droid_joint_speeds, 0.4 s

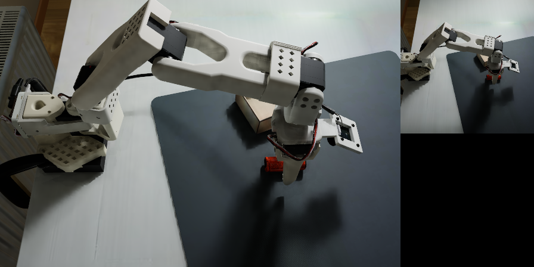R joints 10 42 -30 79 -76, 257 -49 28, 2 3 -100, -3 100 3, 37. Camera 148 -280 476, 0 52 -85, 100 -1 0

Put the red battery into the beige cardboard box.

[0.00, 0.10, -0.01, -0.06, -0.01, 1.00]
